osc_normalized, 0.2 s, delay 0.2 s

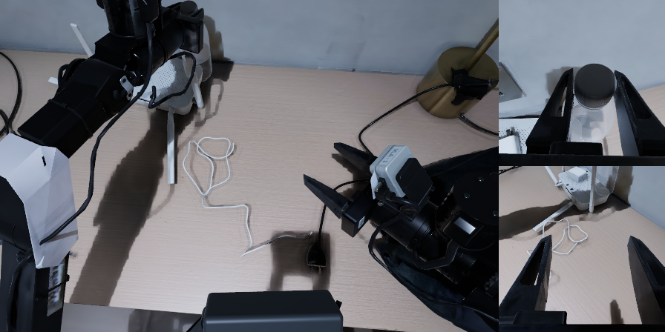R 312 -101 254, 69 68 -26, 71 -71 0, 60. L 611 100 229, 87 -33 -35, -36 -93 0, 29. Camera 141 6 687, 37 -1 -93, -2 -100 0

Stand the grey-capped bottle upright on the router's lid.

[0.000, 0.000, 0.000, 0.000, 0.000, 0.000, -0.12, -0.022, 0.092, -0.079, 0.008, 0.011, 0.035, 0.69]
